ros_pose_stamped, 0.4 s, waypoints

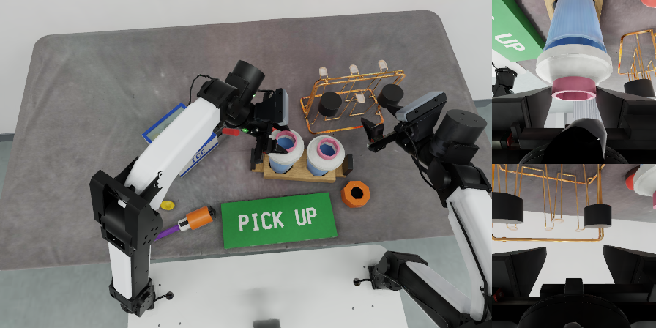R 352 -290 196, 83 34 -44, -37 93 2, 70. L 318 -75 165, -16 -70 -70, 98 -22 -1, 51. Camera 35 33 796, 35 -2 -94, -8 -100 -1
right_pose: {position: {x: 0.3520, y: -0.2895, z: 0.1963}, orientation: {x: -0.155, y: 0.835, z: 0.106, w: 0.518}}
right_gripper: {position: 0.0704}
left_pose: {position: {x: 0.3181, y: -0.0749, z: 0.1649}, orientation: {x: 0.719, y: 0.577, z: -0.306, w: 0.239}}
left_gripper: {position: 0.0514}

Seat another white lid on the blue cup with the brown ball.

right_pose: {position: {x: 0.3519, y: -0.2896, z: 0.1962}, orientation: {x: -0.154, y: 0.835, z: 0.106, w: 0.518}}
right_gripper: {position: 0.0714}
left_pose: {position: {x: 0.3194, y: -0.0770, z: 0.1650}, orientation: {x: 0.718, y: 0.575, z: -0.307, w: 0.242}}
left_gripper: {position: 0.0349}
